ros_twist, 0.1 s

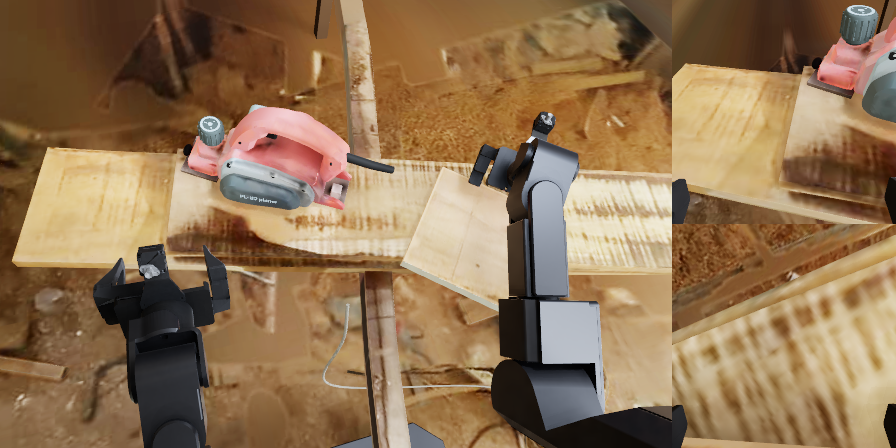R 493 -342 41, 34 -24 -91, -60 -80 0, 99. L 446 224 110, 93 -2 -36, -3 -100 -3, 99. Camera 170 155 694, 42 -24 -87, -28 -95 13

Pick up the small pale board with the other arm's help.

right_twist: {linear: {x: -0.009, y: 0.013, z: 0.156}, angular: {x: -0.88, y: 0.08, z: 0.57}}
right_gripper: {position: 0.099}
left_twist: {linear: {x: 0.000, y: 0.000, z: 0.000}, angular: {x: 0.00, y: 0.00, z: 0.00}}
left_gripper: {position: 0.099}
